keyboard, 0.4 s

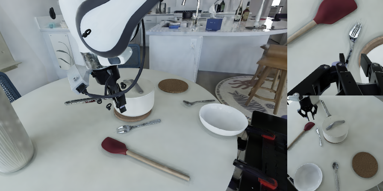R -87 301 431, 19 98 10, -48 1 88, 32. Camera 445, -1 51 86, 100 2 0

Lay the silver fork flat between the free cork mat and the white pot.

> a2 f1 s1 e1
